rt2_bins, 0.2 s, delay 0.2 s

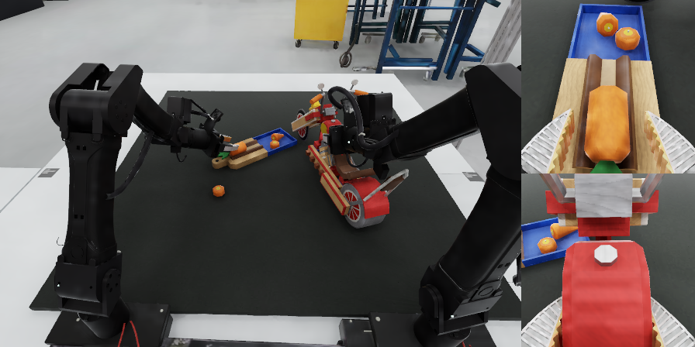R 443 -168 151, 85 24 -46, 28 -96 0, 42. L 516 130 71, 53 -70 -48, -79 -61 2, 46. Camera -195 -3 566, 75 4 -66, 4 -100 -1

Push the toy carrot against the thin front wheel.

0 128 128 126 128 128 128 255 131 125 122 128 128 129 125
